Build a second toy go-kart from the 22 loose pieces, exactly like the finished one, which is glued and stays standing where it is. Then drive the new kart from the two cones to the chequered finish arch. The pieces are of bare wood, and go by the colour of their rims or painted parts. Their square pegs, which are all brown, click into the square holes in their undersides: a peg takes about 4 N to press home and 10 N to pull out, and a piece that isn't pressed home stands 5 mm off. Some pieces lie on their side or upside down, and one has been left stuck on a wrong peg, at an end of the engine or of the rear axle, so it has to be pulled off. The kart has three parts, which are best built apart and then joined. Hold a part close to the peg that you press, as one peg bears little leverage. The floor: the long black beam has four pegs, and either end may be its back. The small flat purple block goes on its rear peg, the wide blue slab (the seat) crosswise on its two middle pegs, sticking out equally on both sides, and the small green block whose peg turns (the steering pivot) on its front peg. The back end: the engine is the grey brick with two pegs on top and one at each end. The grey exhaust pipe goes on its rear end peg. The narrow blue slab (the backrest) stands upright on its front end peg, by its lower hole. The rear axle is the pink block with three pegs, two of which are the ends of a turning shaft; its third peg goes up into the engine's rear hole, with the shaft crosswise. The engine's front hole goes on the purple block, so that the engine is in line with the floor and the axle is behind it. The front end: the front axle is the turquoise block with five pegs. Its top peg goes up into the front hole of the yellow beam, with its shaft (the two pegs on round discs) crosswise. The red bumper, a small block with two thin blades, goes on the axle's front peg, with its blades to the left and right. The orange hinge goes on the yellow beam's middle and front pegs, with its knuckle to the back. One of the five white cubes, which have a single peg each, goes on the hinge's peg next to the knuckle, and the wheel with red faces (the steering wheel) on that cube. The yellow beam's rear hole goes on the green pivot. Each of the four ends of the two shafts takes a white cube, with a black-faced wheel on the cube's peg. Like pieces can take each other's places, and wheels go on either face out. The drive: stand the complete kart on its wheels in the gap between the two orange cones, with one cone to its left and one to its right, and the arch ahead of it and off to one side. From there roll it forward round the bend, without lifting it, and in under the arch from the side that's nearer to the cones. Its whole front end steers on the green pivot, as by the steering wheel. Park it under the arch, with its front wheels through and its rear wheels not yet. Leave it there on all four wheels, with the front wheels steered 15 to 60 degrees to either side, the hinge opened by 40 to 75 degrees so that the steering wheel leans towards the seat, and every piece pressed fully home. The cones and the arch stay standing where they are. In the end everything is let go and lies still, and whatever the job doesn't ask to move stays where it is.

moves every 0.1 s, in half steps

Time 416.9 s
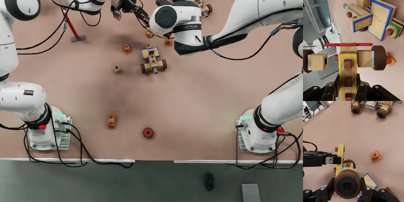C572 R502727414493586551584533457052e608622341 L499740434579537451489587549031e380654388

R478524510496500506490
R478520510496500506490
R476518510498500508490
R476518510498500508490
